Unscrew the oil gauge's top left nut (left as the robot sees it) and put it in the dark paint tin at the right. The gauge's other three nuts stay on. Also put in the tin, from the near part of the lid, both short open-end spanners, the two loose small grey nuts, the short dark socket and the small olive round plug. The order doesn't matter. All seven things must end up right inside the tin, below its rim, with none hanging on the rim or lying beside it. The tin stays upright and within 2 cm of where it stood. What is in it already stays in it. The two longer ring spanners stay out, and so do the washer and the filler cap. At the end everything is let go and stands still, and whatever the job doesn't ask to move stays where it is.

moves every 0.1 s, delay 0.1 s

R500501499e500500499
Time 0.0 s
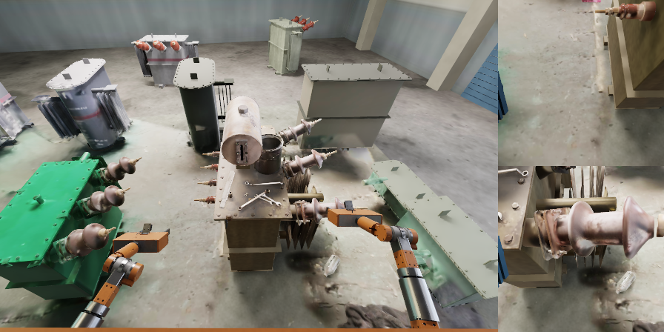C543 R596689386499567575600503499088e601652252 L404703370501569573600500499088e398654238 E500543

R498503496499501499500e499501498
R500508491498502497500e499501494
R501511487498503496500e499502491
R502513483498504495500e499502488
R503514479498505494500e499503486
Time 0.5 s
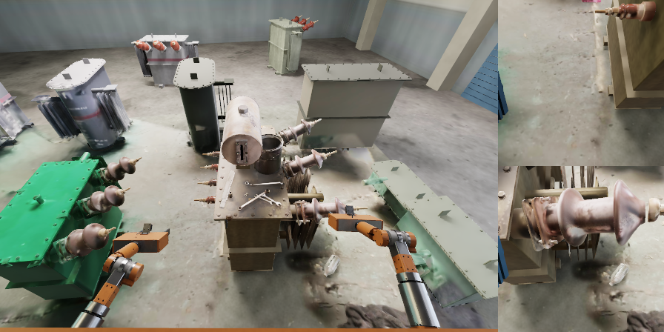C543 R598694381505569572600499493088e601653249 L404703370501569573600500499088e398654238 E500543

R504515476498506493500e499503483
R505513474499507492500e498502482
R506510472500508492500e498502480
R507507471501508492500e498502478
R506501472503508491500e498501476
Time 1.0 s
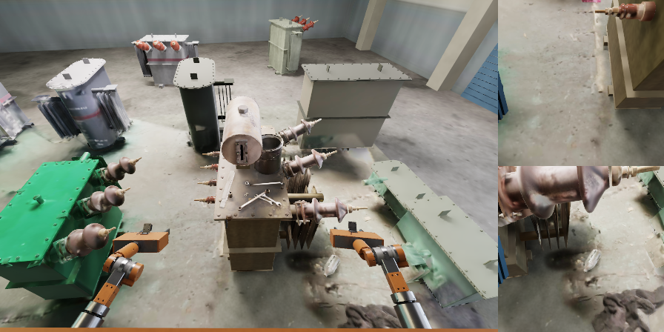C543 R603701366526569568596485479088e600654239 L405703370501569573600500499088e398654238 E500543

R506496472506508491500e499501475
R504492472508507492500e499500473
R501486473509506492500e499499473
R498480474511506493500e499498474
R495476475513505494500e499497473
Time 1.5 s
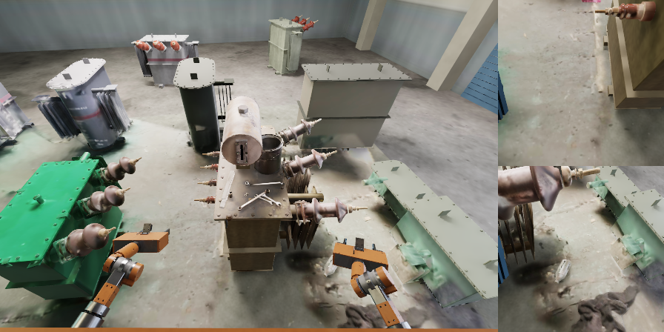C543 R608697351547553570588473461088e599654225 L405703370501569573600500499088e398654238 E500543

R491471477515503495500e499497473
R489468479515502497500e499496474
R486466479516501498500e499495475
R484464480516500499500e499495476
R482466481515498500500e499495478
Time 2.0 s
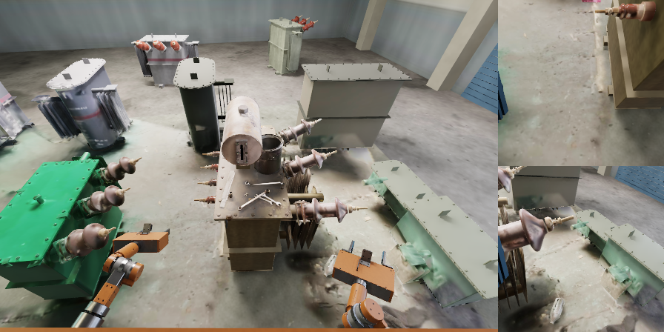C543 R603678337556525579583481447088e599651211 L405703370501569573600500499088e398654238 E500543

R482466483515498500500e499495480
R483468483514498501500e499495483
R483469486513497502500e500495485
R485474488511497502500e500496488
R487479490508498502500e499497491
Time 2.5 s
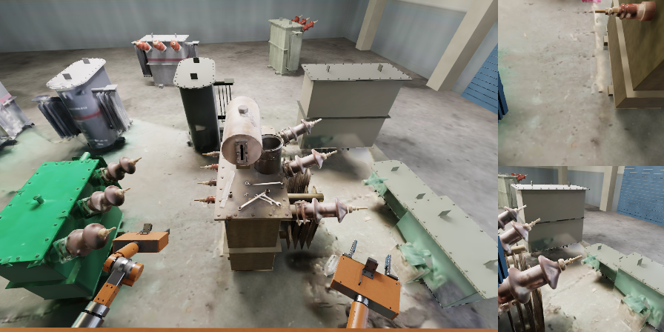C543 R597663330553506585585495447088e599649202 L405703370501569573600500499088e398654238 E500543

R489484493506498501500e499498494
R492490496504498501500e499499497
R496496499e499500499
R497498500
R497498500
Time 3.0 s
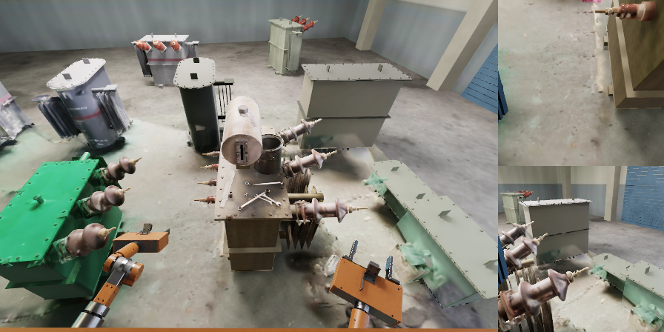C543 R594658326552501586586500448088e599648199 L405703370501569573600500499088e398654238 E500543

R497498501
R497497501
R497498501
R498499500
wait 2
B505501504
B509503508
B514504510
B517505513
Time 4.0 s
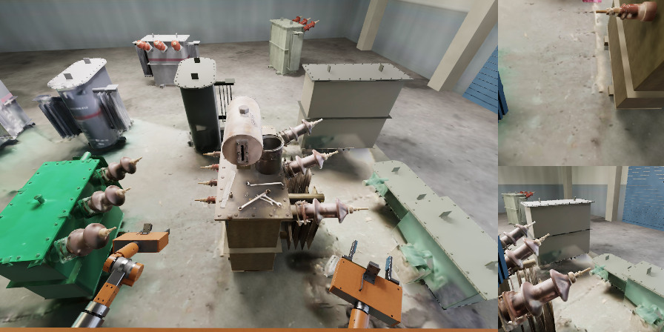C543 R593658327551501586586500449088e598648200 L404703371501569573600500499088e398654238 E500543

B518505514
B518505514
B518506514
B518506515
B518506515
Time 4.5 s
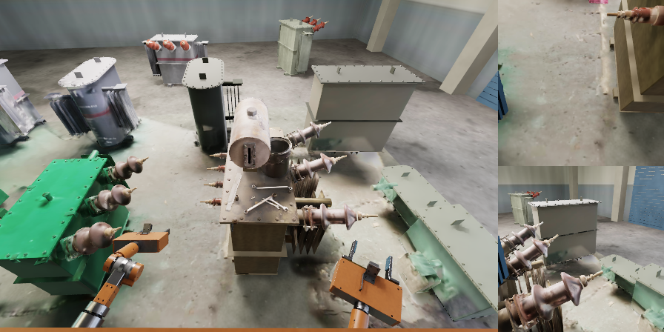C543 R594655330550501587587500450088e601645202 L405700370500569573600500501088e400652238 E500543

B518505515
B518505515
B518505515
B518506514
B518506514
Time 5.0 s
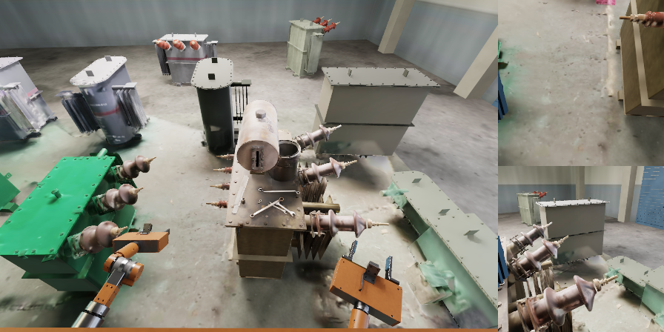C543 R592658329550501587587500450088e600649201 L403704369499569573600500501088e399655237 E500543

B517506514
B517505515
B517505515
B518505515
B518506515
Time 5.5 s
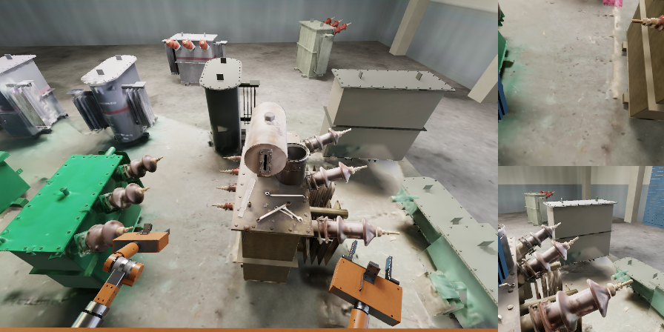C543 R592658327550501587587500450088e599648200 L403703368500569573600500501088e398654236 E500543

B518506515
B518506515
B518505515
B518505514
B518505514
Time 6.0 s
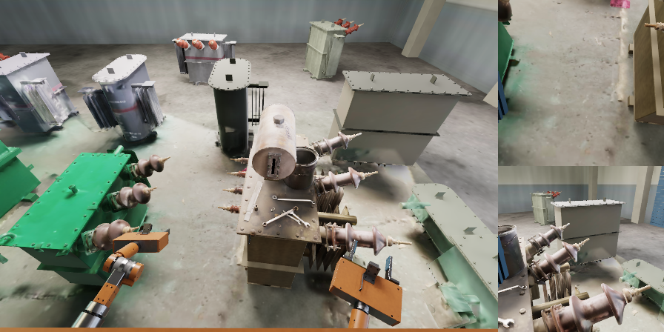C543 R595660327550501586586500450088e602650200 L406705370500569573600500500088e401657237 E500543

B518505515
B518506515
B518506515
B518506515
B518505514
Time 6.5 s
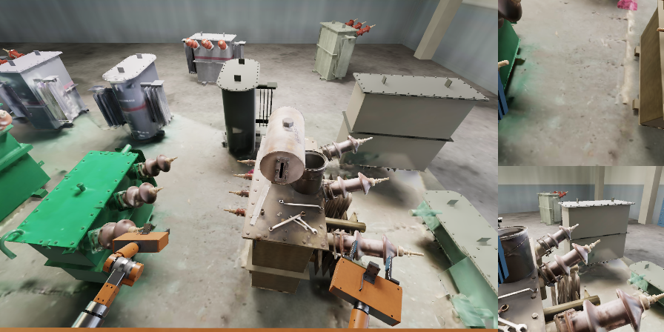C543 R595659325550501586586500450088e602649197 L406704367500569573600500500088e400656234 E500543

B518505514
B518505515
B518505515
B518505515
B518505515
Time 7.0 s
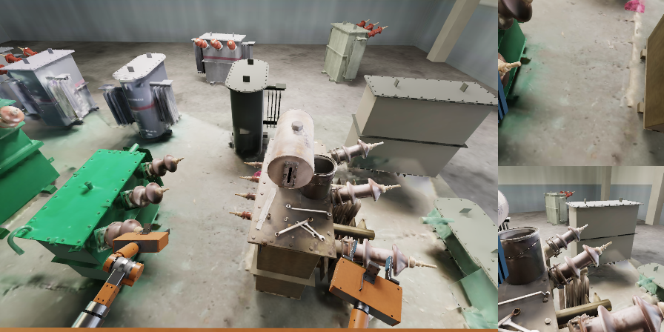C543 R592657332550501587587500450088e599647205 L403702374500569573600500500088e398653241 E500543

B518506514
B518506514
B518506515
B518505515
B518505515
